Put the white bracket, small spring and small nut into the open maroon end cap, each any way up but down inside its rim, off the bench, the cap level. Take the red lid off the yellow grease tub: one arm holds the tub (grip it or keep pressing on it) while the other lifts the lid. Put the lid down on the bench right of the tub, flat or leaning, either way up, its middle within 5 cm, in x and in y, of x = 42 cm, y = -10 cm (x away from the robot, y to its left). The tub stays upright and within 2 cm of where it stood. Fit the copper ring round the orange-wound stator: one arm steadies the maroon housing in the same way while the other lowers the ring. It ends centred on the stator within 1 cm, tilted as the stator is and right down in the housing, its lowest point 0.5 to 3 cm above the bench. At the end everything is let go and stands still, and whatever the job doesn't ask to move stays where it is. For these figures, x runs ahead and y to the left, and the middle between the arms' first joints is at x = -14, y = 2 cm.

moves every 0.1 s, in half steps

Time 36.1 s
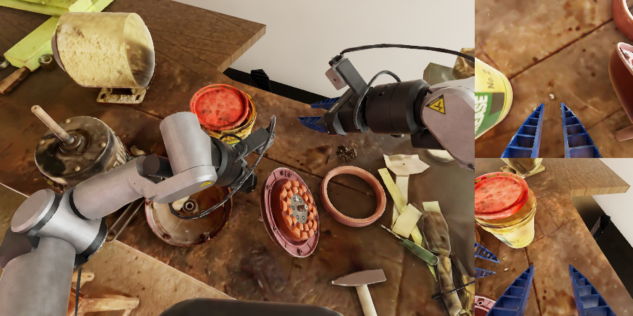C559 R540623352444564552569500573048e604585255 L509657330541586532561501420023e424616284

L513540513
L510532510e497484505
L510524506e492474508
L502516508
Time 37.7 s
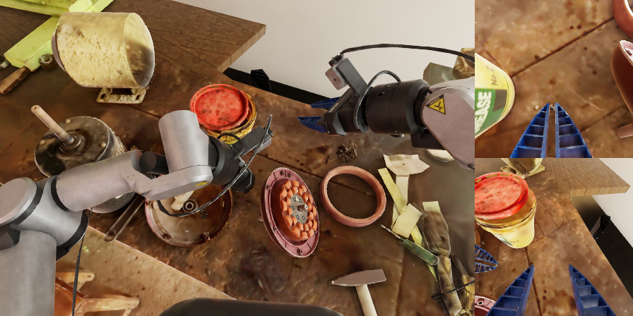C559 R540623352444564552568500573048e604585255 L507655329541586531561500420008e418607285

hold
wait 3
R475498499507490513500 L467472481499492496493
R453496500515482523500 L434444461500484492493
R451504501514482528500 L423440458503486493493
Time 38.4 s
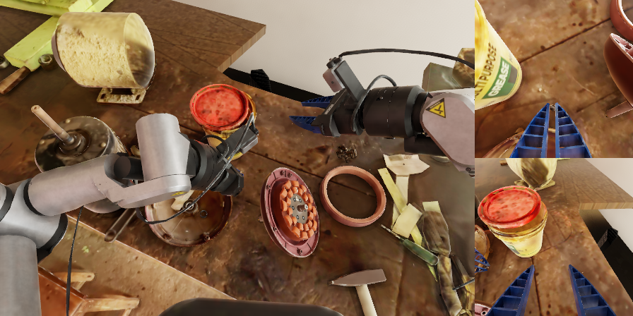C559 R533621352433554551561501579048e604590255 L499648324542584534566498425008e410604282

R449502499514482528500 L428448454503490493493e416446461
R449502501514484528500 L445480457505502495493e423458458
R449500501514482528500 L461508462510514500493
R447500502514482528500 L473542461507518503493
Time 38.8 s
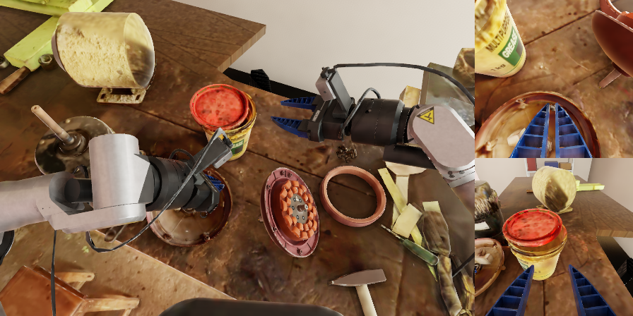C559 R521620351417532545548501588048e601603258 L489645315545581536563500422008e396598274

R447500502515482530500 L479554470505520505493
R447500500515482530500 L474560475493508514493
R449500501512482528500 L466556485482494518493
R472500502506490517500 L482542494486494511493
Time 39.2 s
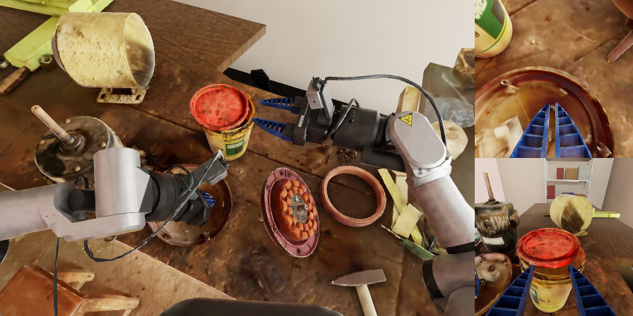C559 R511620351407512536536499593048e593615262 L484655311540587530559500419008e394601272

R493502506 L494534499495498505493
R502500502 L498520498
L500508498e500494502
Le500490502
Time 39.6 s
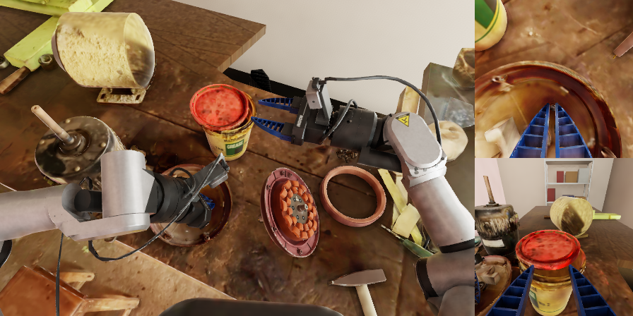C559 R510620352407510536536500593048e592616262 L483660310538588528560500420008e395601272

hold
hold
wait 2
R491508506 L498500502500500500514
R482516510 L498500502500500500512
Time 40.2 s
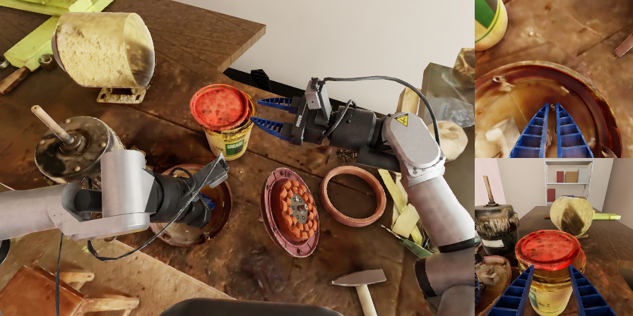C559 R509621352407510536536500593048e591617263 L483660310538588528560500420014e394600273

R479522509 L498466500500500500508
R483522508 L500430500
R491520504 L495418513511512506500
R495518503 L485430518519520510500
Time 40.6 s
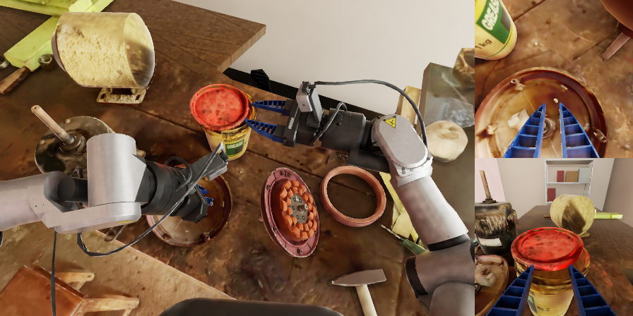C559 R507624353407509535536500593048e589618264 L482648311537588529555505417018e394594272

R498518502 L474442522526528515505e486448485
R500518500 L469450525531538518505e478450476
R500516500 L470454523533538517505
R500520500 L474454520532538513500
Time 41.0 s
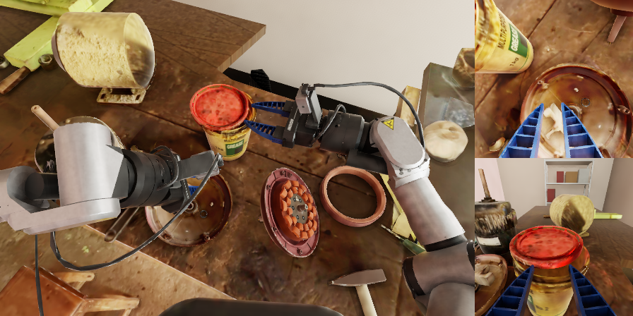C559 R507625353407509536536500593048e588619264 L476637316536585539529530409024e390586267

R500524498 L485450514532536505500
R500526498 L491450506532534497500
R500526498 L501452496530534487500
R500526498 L506452490529530481500
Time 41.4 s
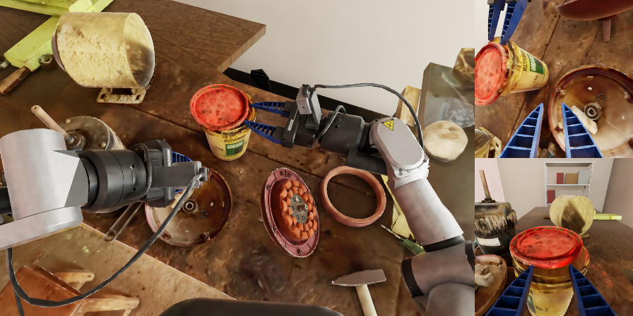C559 R507625353407508536536500593049e588620264 L476626316551572547507551414025e382581256

R500526498 L513452485529528475500
R500526498 L522450479528530469500
R500526498 L518458480528524469500
R500526498 L513466483528518469500
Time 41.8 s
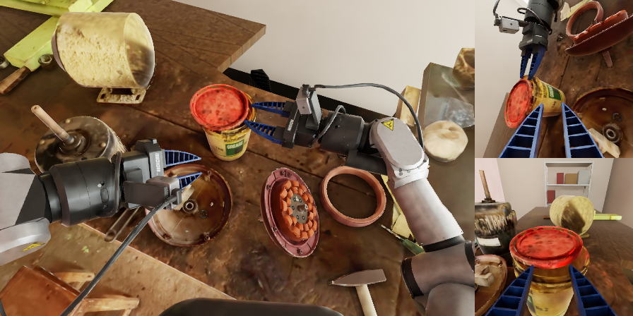C559 R507625353407508536536500593049e588620264 L481614312575546547504569428025e376576241

R500526498 L511478483531514473500
R500526498 L504484489531506475500
R500526498 L501494487536500478500
R500526498 L498500492540492477500
